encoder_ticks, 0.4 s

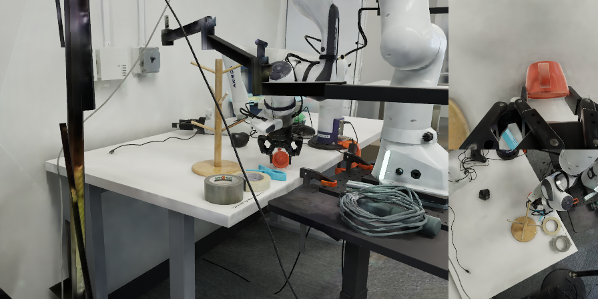R joints 8 18 0 -152 -97 154 -21, 384 11 27, 27 -41 -87, -83 -55 0, 57. Camera -438 1035 391, 71 -66 -25, -68 -73 1
2138,2255,2050,324,949,3804,1806,57

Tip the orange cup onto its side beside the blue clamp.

2134,2260,2048,326,936,3811,1815,77
